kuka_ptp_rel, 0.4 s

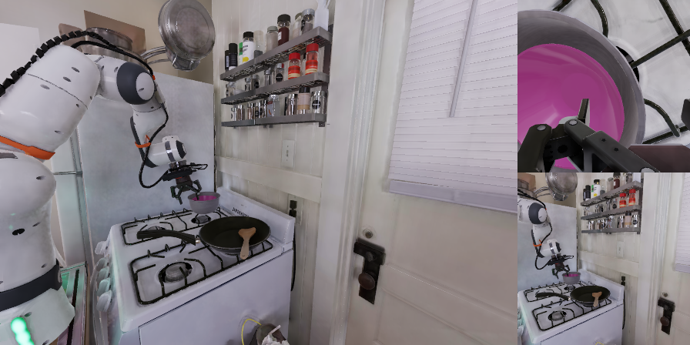R joints 24 31 21 -107 -36 131 11, 495 397 102, 18 -20 -96, -80 55 -26, 87. Camera 151 -570 442, 63 76 -18, 77 -64 3

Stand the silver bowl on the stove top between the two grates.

PTP_REL {A1 0.12, A2 0.15, A3 -0.13, A4 0.11, A5 0.06, A6 0.05, A7 -0.03}
GRIP(87.4)
